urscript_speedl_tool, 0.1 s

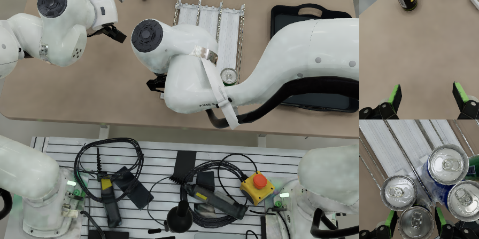R 6 877 473, 19 95 24, 80 -1 -60, 64. L -209 886 651, 18 88 43, 82 11 -57, 83. Camera 980, 1 93 36, 100 -1 0

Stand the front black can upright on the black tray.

speedl(in_tool([0.012, 0.001, 0.006, 0.00, 0.00, 0.00]), a=5) # right
rq_move(57) # right
speedl(in_tool([0.000, 0.000, 0.000, 0.00, 0.00, 0.00]), a=5) # left
rq_move(0) # left
